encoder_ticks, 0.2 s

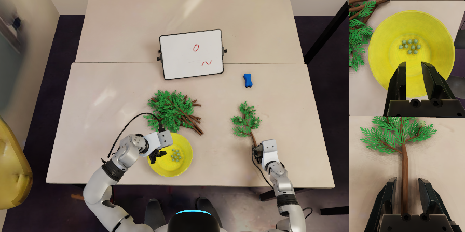R joints -21 -60 22 15 56 22 10, 362 -276 16, 79 18 -58, 22 -97 0, 32. L joints -74 64 -50 -5 -46 61 -56, 305 101 125, 16 -49 -86, -94 -34 2, 22. Camera 59 41 1008, 40 3 -92, 3 -100 -1
1813,1361,2297,2222,2685,2298,2159,32,1205,2776,1481,1995,1526,2738,1414,22

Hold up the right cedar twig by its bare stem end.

1811,1363,2303,2218,2684,2298,2159,33,1205,2776,1481,1995,1526,2738,1414,22
